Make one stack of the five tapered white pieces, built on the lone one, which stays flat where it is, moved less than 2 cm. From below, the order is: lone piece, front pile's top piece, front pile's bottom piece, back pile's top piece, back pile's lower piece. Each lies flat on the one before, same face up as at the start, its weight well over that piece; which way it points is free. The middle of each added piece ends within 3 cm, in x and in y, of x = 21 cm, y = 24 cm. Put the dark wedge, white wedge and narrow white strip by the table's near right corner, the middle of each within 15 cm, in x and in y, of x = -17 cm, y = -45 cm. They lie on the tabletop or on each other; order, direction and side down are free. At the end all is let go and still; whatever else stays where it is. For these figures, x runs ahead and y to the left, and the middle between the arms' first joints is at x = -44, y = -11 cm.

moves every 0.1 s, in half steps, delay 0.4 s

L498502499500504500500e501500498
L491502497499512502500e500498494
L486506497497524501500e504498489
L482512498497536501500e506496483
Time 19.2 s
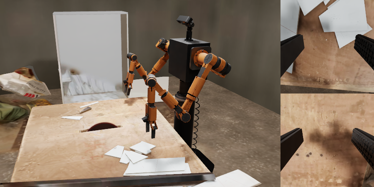C520 R474699785479597489465503594073e522680827 L519692591499600499464501593073e571666605

L478518496497546501500e510496478
L478522496497552501500e511496474
L477526498498556499500e512494472
L478530501498560499500e513494471
L480532501498562499500e515494471
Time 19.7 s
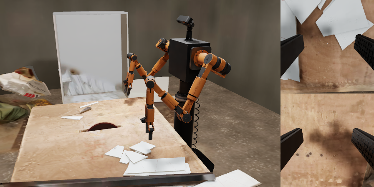C520 R474699785479597489465503594073e522680827 L517695591498600498486501599073e572665602

L485534501499560497500e515492471
L489534502501554498500e514492473
L492532504501550498500e513494475
L495530502501544498500e512494479
L496524501501536498500e511494483
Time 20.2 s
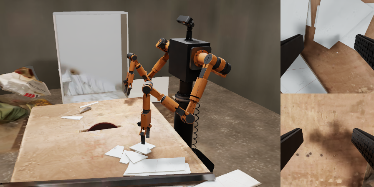C520 R474699785479597489465503594073e522680827 L512703592498600498536502593073e576664596

L498516499502526501500e507496486
L498508499502516501500e505498491
Le499498497
L494496500
L494496498
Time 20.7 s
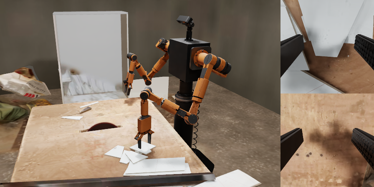C520 R474699785479597489465503594073e522680827 L511712593500600500574500567073e579663589

L496496499
L496496499
L496496499
L496496499
L494496498
L494496498
L496496499
L496494499
L494494498
L494496498
L495496496
L496496499
L496496499
L496496499
L494496498
L494494498
L496494499
L496496499
L494496498
L494496498
L496496499
L496496499
L496496499
L492494497497500503460
L491492497497502503460
L492492497499502502466
L492492497499500502485
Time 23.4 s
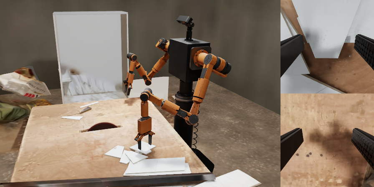C520 R474699785479597489465503594073e522680827 L512714593501600501577498563073e580663589

L490494498
L490494498
L492506497
L494518498
L494510498
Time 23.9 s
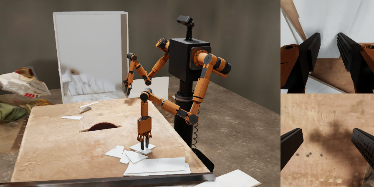C520 R474699785479597489465503594073e522680827 L511713593500600500578500563027e580663589

L509500499
L519496500
L523498502
L522498499
L513498498
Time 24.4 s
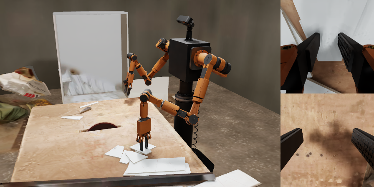C520 R474699785479597489465503594073e522680827 L510715593499600500578500563029e581663589

L503484499
L498470499
L499458480499500502540
L497448461499500502540
L496466471499500502534
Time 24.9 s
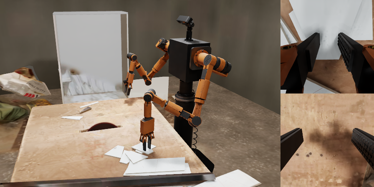C520 R474699785479597489465503594073e522680827 L515715594499600500578500563029e584665588

L495486490499500502515
L497496497499500502505
L496496499
L496496499
L496496499
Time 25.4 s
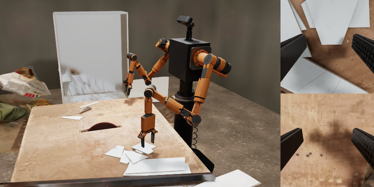C520 R474699785479597489465503594073e522680827 L516707589499600500578501563069e583662585

L494496498
L494496498
L498496499
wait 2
L496498499
L496498499
hold
L501510498
L501522498
L503528499501500498500
L503528499
L503528499
L502528501500498500500
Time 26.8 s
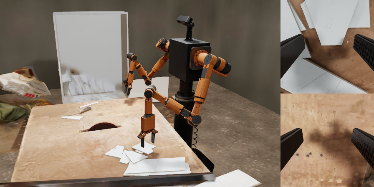C520 R474699785479597489465503594073e522680827 L516708589499600500578501563071e584662585

L503528499
L503518499
L502518501
L500522500
L500508500501500498490
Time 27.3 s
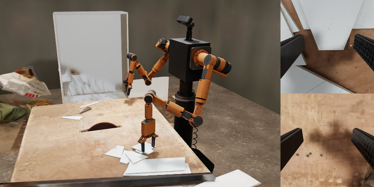C520 R474699785479597489465503594073e522680827 L517716589500600500577500563071e586664586

L498492499501500498490
L496490499500500500471
L498496499500500500479
L500476500500500500482
L500456500499500502483
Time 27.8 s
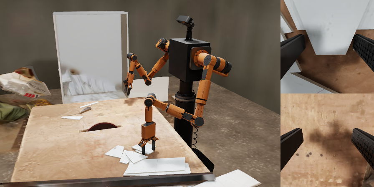C520 R474699785479597489465503594073e522680827 L517720588500600500577499564066e588666587

L479442505499500502483
L462438510
L471460509
L490488503
hold
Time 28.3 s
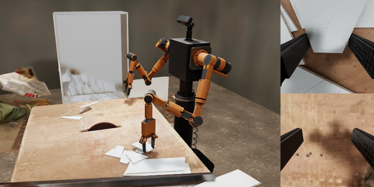C520 R474699785479597489465503594073e522680827 L517714589501600500577499563059e585664586

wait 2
L498498499500498500490e497498501
L490500498500490500490e492498504
L481502500502482501490e487496506
L473502499501474503490e483496511
L467502499501466503490e477494515
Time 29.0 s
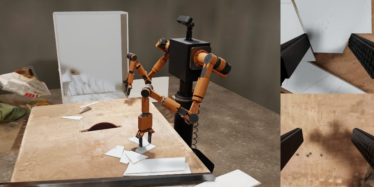C520 R474699785479597489465503594073e522680827 L512707590500600500577500564059e579660586

L460502498502458501490e470492517
L454502498504452501490e467488520
L451502499504450501490e464488523
L451504501502446501490e461486524
L447504504502442501490e461484526
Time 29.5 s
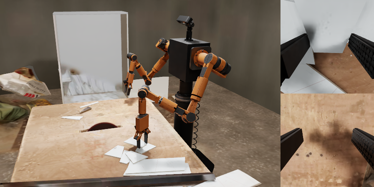C520 R474699785479597489465503594073e522680827 L508708590500600501563499577059e576660588

L447504506504440499490e457480529
L450504509504440499490e457478531
L451504512503440497490e459476532
L454504515503442497490e457474531
L455504518503444497490e461474533
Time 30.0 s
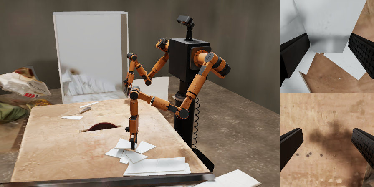C520 R474699785479597489465503594073e522680827 L495709590499600503517497598059e566656594

L460506522502446494490e462472533
L464504523501448496490e463472531
L468504524501452496490e468474529
L472504524502456494490e471472528
L474502525499462496490e472472526
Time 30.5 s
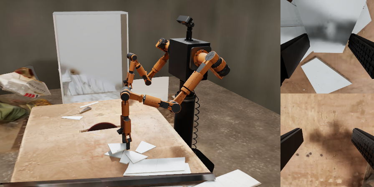C520 R474699785479597489465503594073e522680827 L482711593500600505456495590059e555649603

L479502522499466496490e477478523
L484502520499472496490e482480521
L486500516499478497490e485484518
L490500511501484498490e489490513
L495500507501492498490e494494506
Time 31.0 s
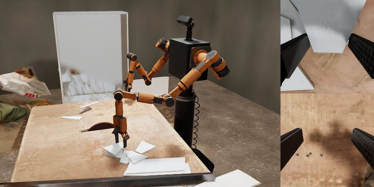C520 R474699785479597489465503594073e522680827 L475713599502600506423498563059e547643610

Le499500502
hold
hold
hold
hold
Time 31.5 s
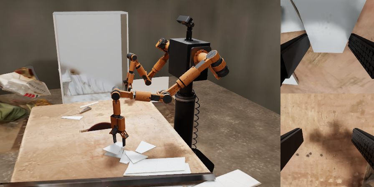C520 R474699785479597489465503594073e522680827 L472713602504600506414500551059e544639614

L499512502
L500524500
L500528500
L500522500
L500510500500500500514
L500502500500500500514
L500502500500500500513
L500502500500500500506
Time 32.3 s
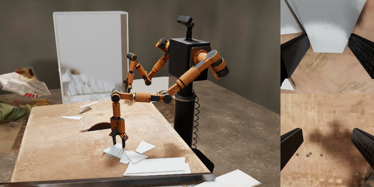C520 R474699785479597489465503594073e522680827 L472717602503600506413499550059e544640614

hold
hold
hold
L500486500
L501472498
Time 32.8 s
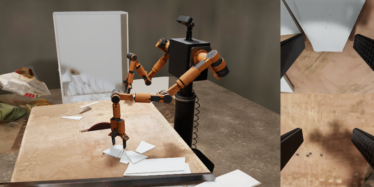C520 R474699785479597489465503594073e522680827 L472718602503600507413499550071e544640614

L522446493
L545426487e528534474
L532456488e521522478
L510492495
hold
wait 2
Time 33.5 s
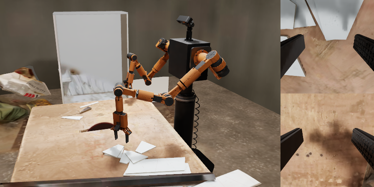C520 R474699785479597489465503594073e522680827 L477707601503600506414499550071e547643612

L506502496e507510498
L521510489499502502500e522528493
L541520481497504503500e541550487
L563526474495504502500e557564482
L576528472495506502500e567568480
L584528473495506502500e573566482
L580522478496506501500e569558485
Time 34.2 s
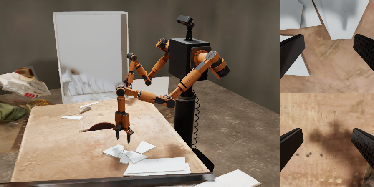C520 R474699785479597489465503594073e522680827 L480707599502600506414499551071e551647610

L567516484496506501500e555542488
L542510490e537526492
L518506496e516510497
L504500499
hold
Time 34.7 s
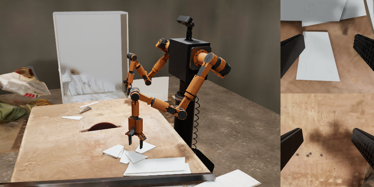C520 R474699785479597489465503594073e522680827 L497713593500600502417499555071e566662606

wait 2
L503512499
L505524498500502500500
L505528498
L505524498
L503524499
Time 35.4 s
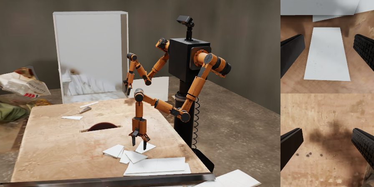C520 R474699785479597489465503594073e522680827 L503714592500600501418500557071e570665605

L501524498
L500508500498502499490
L500492500498502499490
L500492500500500500471
L500498500500500500478
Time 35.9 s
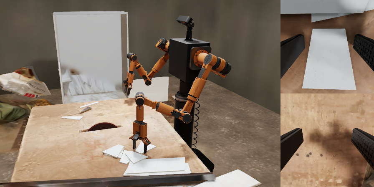C520 R474699785479597489465503594073e522680827 L504720592500600501418499557071e573667605

L500474500500500500483
L500446500500500500483
L485440495500500500483
L470446489
L479468493
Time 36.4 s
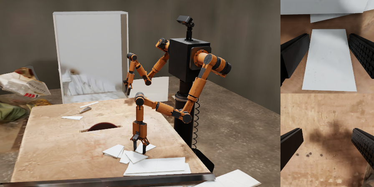C520 R474699785479597489465503594073e522680827 L504720592500600500419500558058e573668605

L492490497
hold
hold
hold
hold
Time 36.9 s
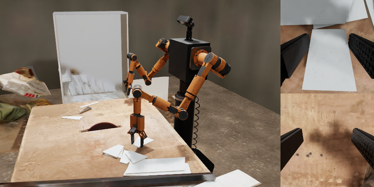C520 R474699785479597489465503594073e522680827 L500708590500600499419500558058e566661603

L497500501e500500500
L485502499502494501490e492492499
L471506498502490501490e482484498
L458506498500486500490e474474497
L449506499503482499490e465464496
L441506498503480499490e459454496
L438506495503476499490e456448497
L439506491501474498490e455442496
